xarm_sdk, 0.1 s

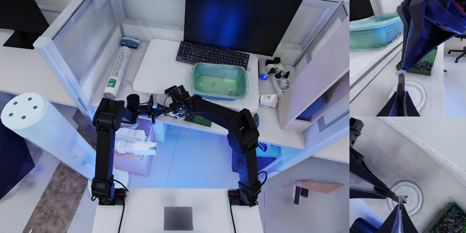R 428 15 21, 49 29 -82, 51 -86 0, 3. L 435 57 -9, 14 -98 -10, -99 -14 -7, 11. Camera -134 29 873, 51 -2 -86, 0 -100 2
right.set_servo_cartesian([428.2, 15.4, 20.6, 179.7, -34.6, 31.0])
right.set_gripper_position(34)
left.set_servo_cartesian([435.5, 56.7, -8.9, -144.6, -83.2, -117.3])
left.set_gripper_position(103)

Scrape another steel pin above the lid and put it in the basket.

right.set_servo_cartesian([427.1, 14.8, 14.3, 179.7, -34.7, 31.0])
right.set_gripper_position(0)
left.set_servo_cartesian([435.1, 56.5, -8.9, -145.6, -83.2, -116.4])
left.set_gripper_position(0)
